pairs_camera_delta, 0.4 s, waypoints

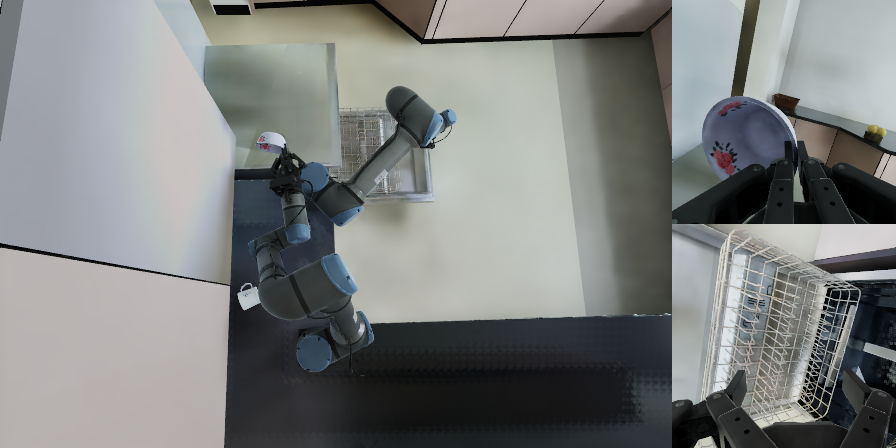R 341 -420 2046, -59 24 77, -76 13 -63, 87. L -172 -256 1327, -17 -96 21, 95 -22 -22, 6. Camera 2418, 0 -20 -98

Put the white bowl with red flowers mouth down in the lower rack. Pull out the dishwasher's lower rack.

R: position x=-113 y=-116 z=-181 rotation rx=+0.9 ry=-11.6 rz=-12.7 | L: position x=+0 y=+0 z=+0 grip=-6
